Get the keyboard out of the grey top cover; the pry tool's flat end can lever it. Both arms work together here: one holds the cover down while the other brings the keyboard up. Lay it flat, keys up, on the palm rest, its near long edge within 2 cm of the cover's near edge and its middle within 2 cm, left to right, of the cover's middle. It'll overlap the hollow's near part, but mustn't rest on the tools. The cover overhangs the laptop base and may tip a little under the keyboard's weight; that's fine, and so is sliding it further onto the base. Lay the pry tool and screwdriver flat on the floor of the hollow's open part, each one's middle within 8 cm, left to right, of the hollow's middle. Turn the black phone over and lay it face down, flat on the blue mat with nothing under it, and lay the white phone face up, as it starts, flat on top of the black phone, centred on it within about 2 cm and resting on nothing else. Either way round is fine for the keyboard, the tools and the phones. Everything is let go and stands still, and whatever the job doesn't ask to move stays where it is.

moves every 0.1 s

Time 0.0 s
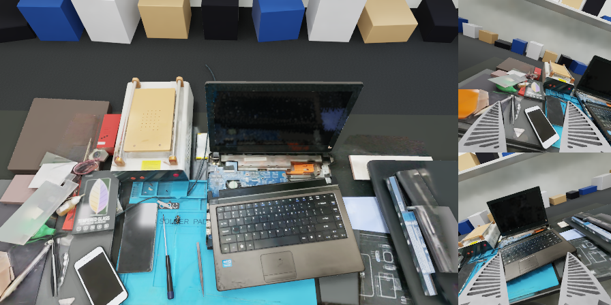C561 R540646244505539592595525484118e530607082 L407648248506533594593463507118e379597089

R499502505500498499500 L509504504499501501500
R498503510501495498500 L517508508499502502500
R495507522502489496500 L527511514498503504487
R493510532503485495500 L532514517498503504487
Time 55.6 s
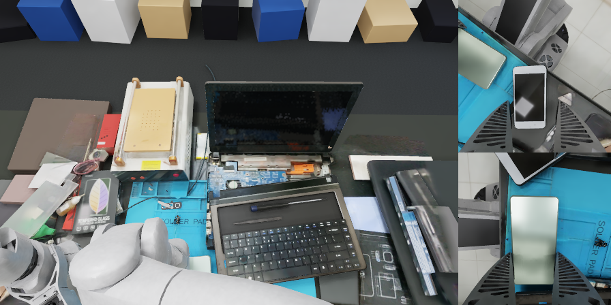C561 R476682271509599504489497599081e531571234 L422678273499600494424496435089e369547218

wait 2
R500505500
R500510500
R499510500
R498508500 Le507490503
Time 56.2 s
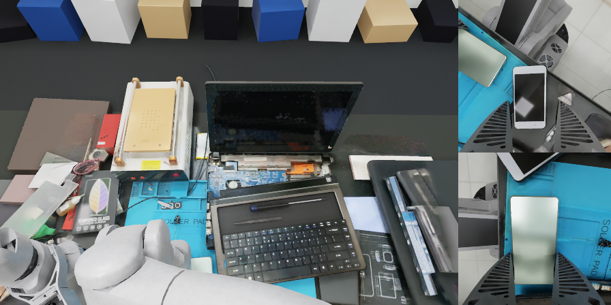C561 R477685271510599504490497599081e531572234 L422679272499600494424495435089e370547219

R498505500500500500515 Le509488503
R498502501500500500515e495495500 L501495505
R498500501500499500512e496493500
R496498503 L499502498
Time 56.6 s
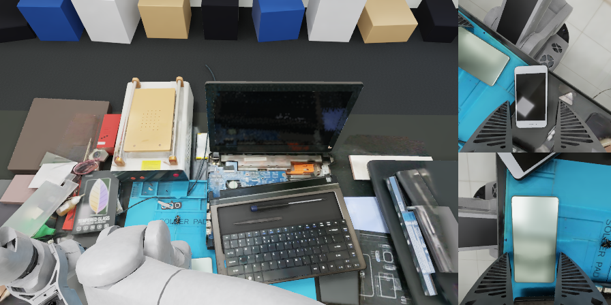C561 R477686271510599503489498599094e530571234 L423678273499600495424496435089e371544219

R497490501 L499502498
R498481500 Le509490503
R500465501 Le509488503
R501455502 L501496505
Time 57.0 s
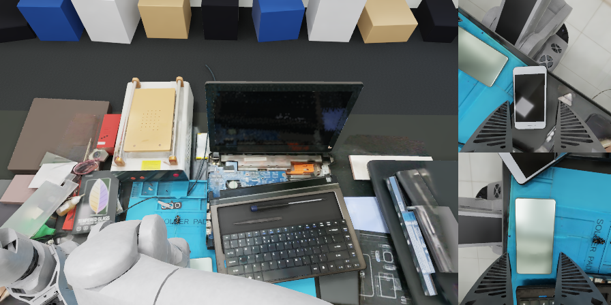C561 R477677271510599503489498599094e532565234 L423678273499600495424496435089e373542220

R522461511500500502500 L504504501
R543471517 L509510499
R558479522500500502507 L508515499
R559481523500499503507 L504517499
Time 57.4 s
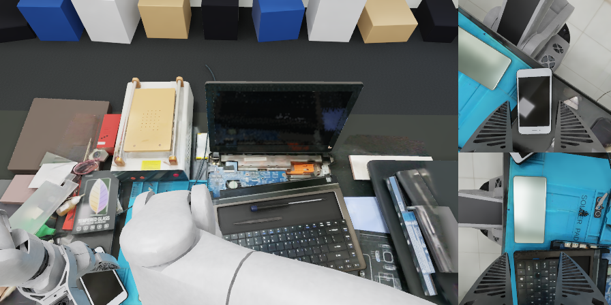C561 R495667277508600503488498599097e547556231 L426681273499600495423496436089e375543222

R560483523501499504507 L500515499e511502508
R559483523501499504500 L499513499e510500507
R559483522500499503506 L498508500
R559482523500500503500 L498505501
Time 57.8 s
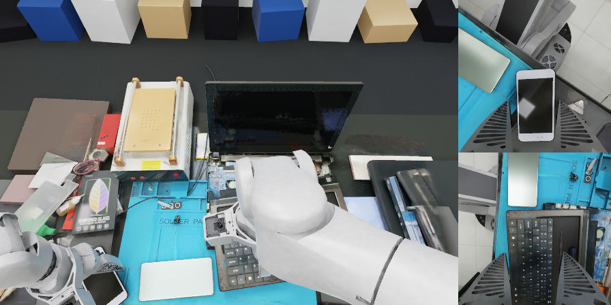C561 R520662285505600503486497599104e564551224 L426685273499600495423496436089e377544223

R557483522500500503505 L497504499499499501472
R555484521500499503500 L497503499499499501472
R540488516 L498502499500499501488
R528491511 L498502498500499501489
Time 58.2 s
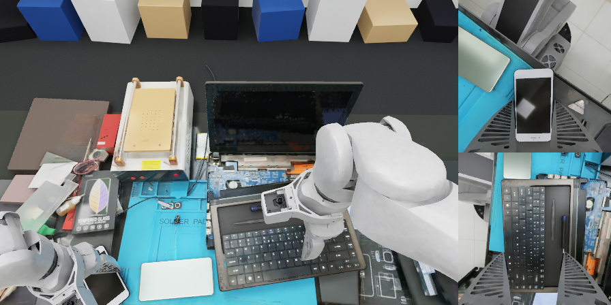C561 R539657292502600503486497599107e572551218 L426685273499600494424495435072e378544224

R513496505 L499495496500498500489
R504498502 L501488493500498500489
L508471496500492501490
L515458500500486501490
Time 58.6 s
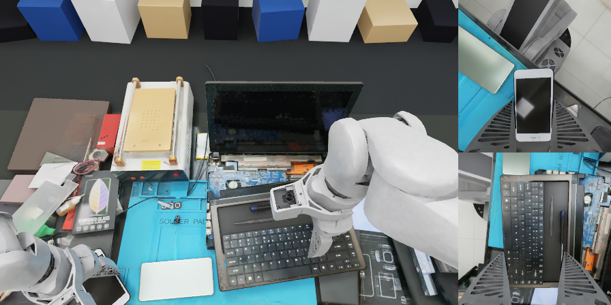C561 R542656293502600503486497599107e573551217 L429678271499600493429495430072e378541223

Re497489500 L523469505501479500490
Re496488500 L526488504501473501490
R497495505 L527504502500471502490
L526511500500471502490
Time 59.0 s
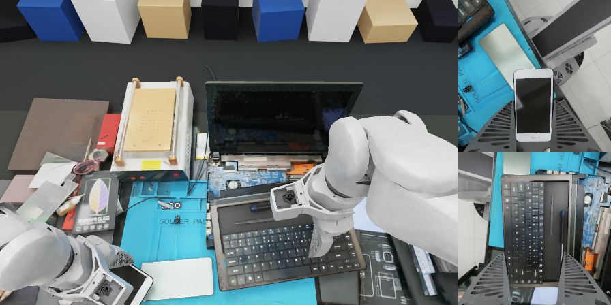C561 R542656293502600503485497599107e572549217 L440671272503600494460496409072e384539225

L525514501500470502490
L524515501500470502490
Re496490500 L521516500499472503490
Re496490500 L519516498499474503490
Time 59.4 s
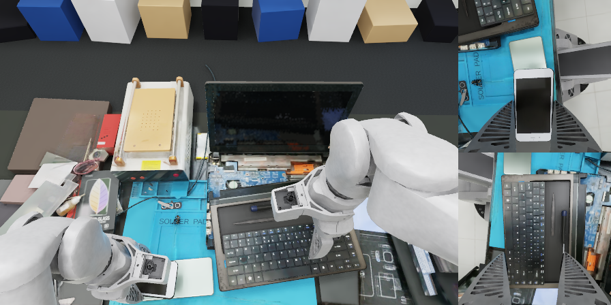C561 R542656292502600503486497599107e572548218 L452674273506600496500496400072e394546231

R499498503 L512514498499482503490
L504513496499489503490
L499508498500495503490
L495505499500498503490e508494501
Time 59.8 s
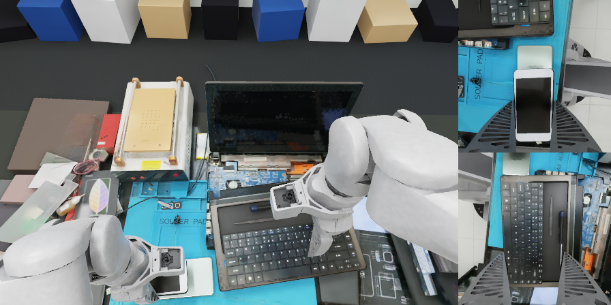C561 R542656293502600503485497599107e571547218 L455677271506600495515494401072e398553234

L494503499e506491500
L496499505
L496500503
L496501502
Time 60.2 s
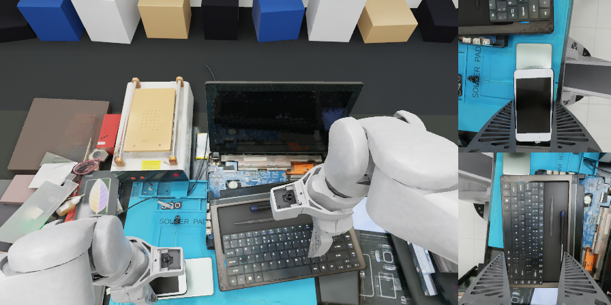C561 R542656293502600503485497599107e571547218 L454677271505600495515494401072e399551234

L497501501
hold
hold
hold
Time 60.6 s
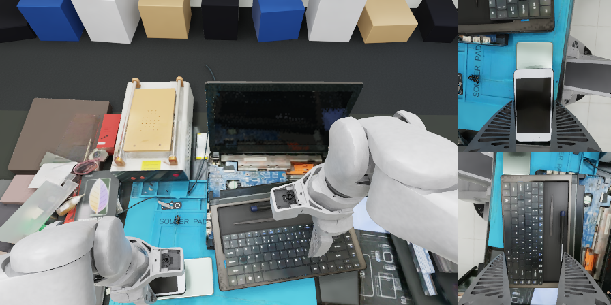C561 R542656293502600503485497599107e571547218 L454678271504600496515495401072e400551234

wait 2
L508502501
L516504502
L524507501500501500490
L528509500e531498504
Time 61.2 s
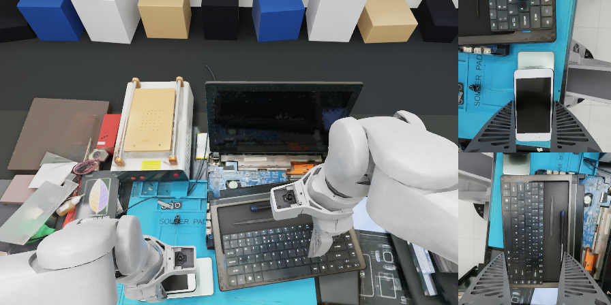C561 R542656293502600503485497599107e571547218 L461680272504600495515495401072e406552235

L522511499e527496502
L515510504
L507509502
L502510499
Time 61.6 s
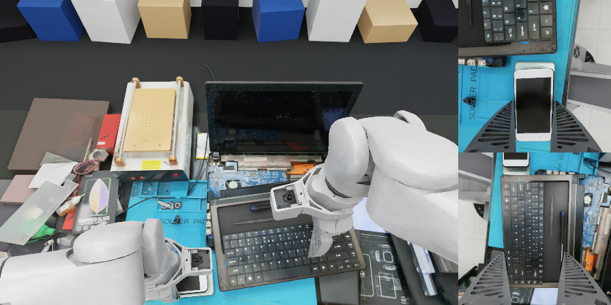C561 R542656293502600503485497599107e571547218 L466683272504600496515495401072e413552236

L500508499e507494499
L500507499e508491499
L502499503501501499525
L501500502500501499525
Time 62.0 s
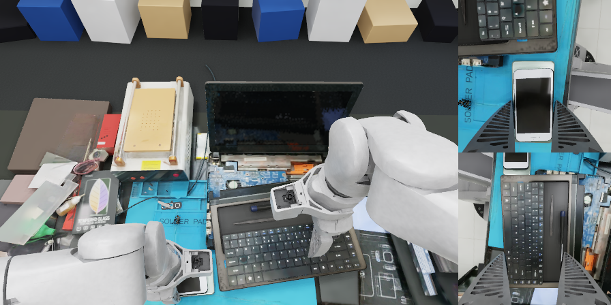C561 R542656293502600503485497599107e571547218 L466685272504600496514495401084e415550235

L500500500500501500519
Le507491498
L500490501e507483496
L502477504
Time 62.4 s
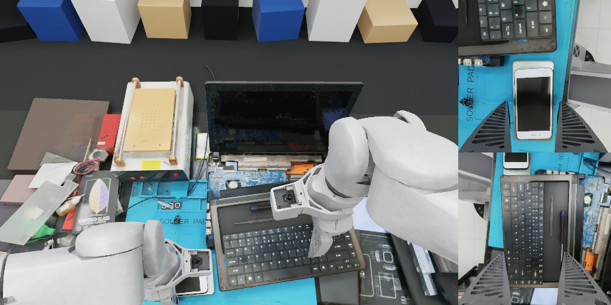C561 R542656293502600503485497599107e571547218 L466683273504600496514495401094e415547234

L493468500500501498500
L483462496500502496500
L463462497500504491508
L445466496500506488508e417471468
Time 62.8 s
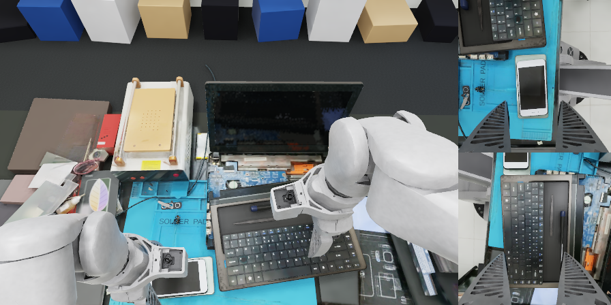C561 R542656293502600503485497599107e571547218 L456670271512599495507494400099e400537229

L439467496501505486510
L444465495501505485507
L459473496500504488506
L474480498500502492500
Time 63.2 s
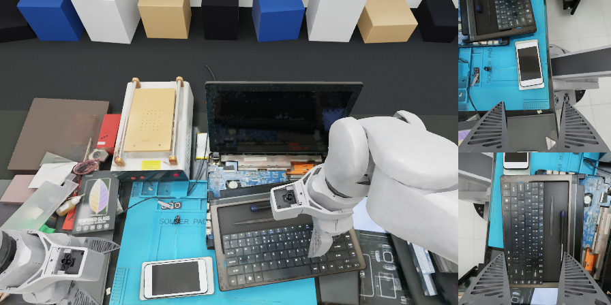C561 R542656293502600503485497599107e571547218 L436660270527596494499494400107e372532214

L489491499500501496500
L497497499e492504494
L500501498e496504499
L499503495
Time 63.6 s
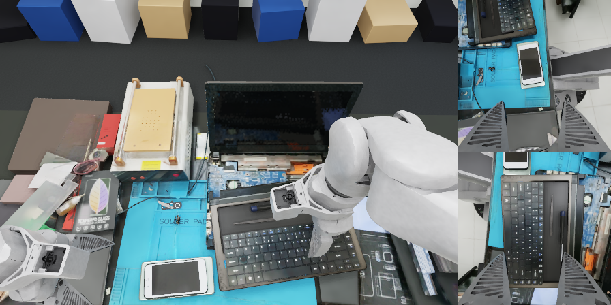C561 R542656293502600503485497599107e571547218 L435658271529595494498495400108e368533211

L499503496
L499502497
L500502497
L500501498
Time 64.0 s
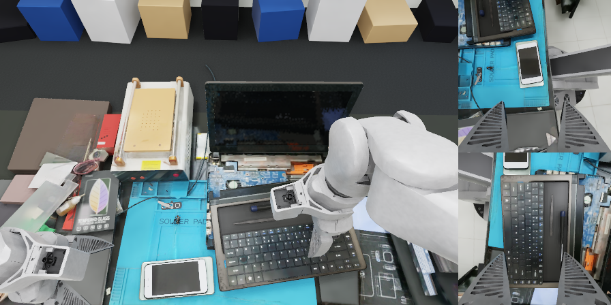C561 R542656293502600503485497599107e571547218 L435658270529595494498494400108e368533211

hold
hold
hold
hold
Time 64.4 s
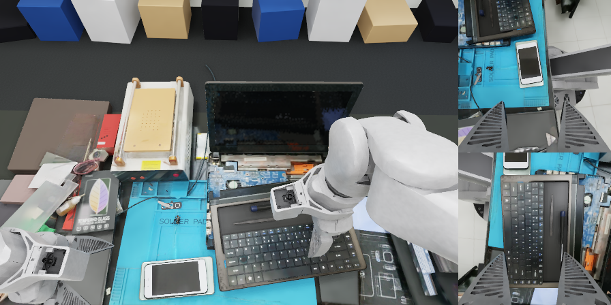C561 R542656293502600503485497599107e571547218 L434658270529595494498494400108e368533211

hold
hold
hold
hold
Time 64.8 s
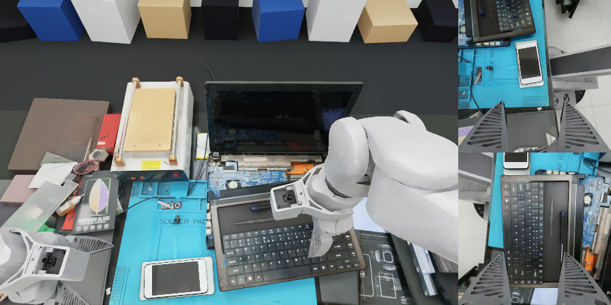C561 R542656293502600503485497599107e571547218 L434658270529595494498494400108e368533211

hold
hold
hold
hold
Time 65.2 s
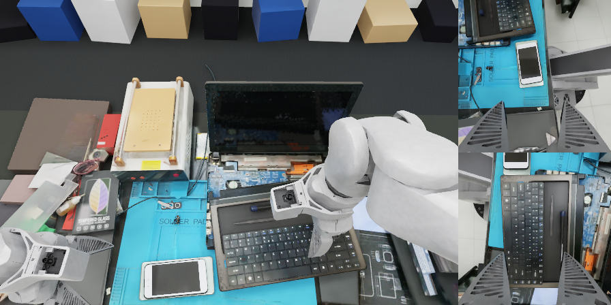C561 R542656293502600503485497599107e571547218 L434658270529595494498494400108e368533211

done
